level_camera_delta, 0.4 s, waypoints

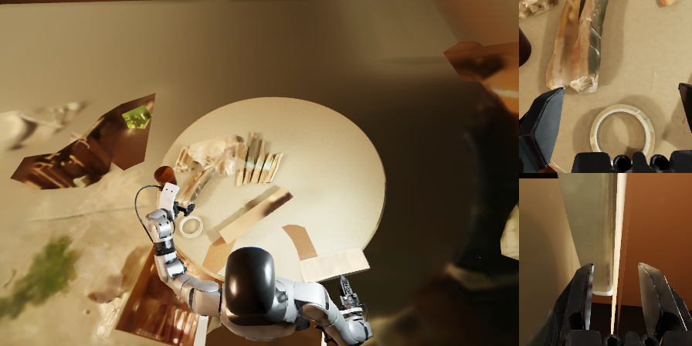R 283 1168 288, -15 9 98, -1 -100 9, 33. L -308 1005 535, 29 62 73, 94 -4 -34, 84. Camera 1171, -2 83 55, 100 2 0

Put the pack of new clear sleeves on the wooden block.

R497499517501499500499 L500500500
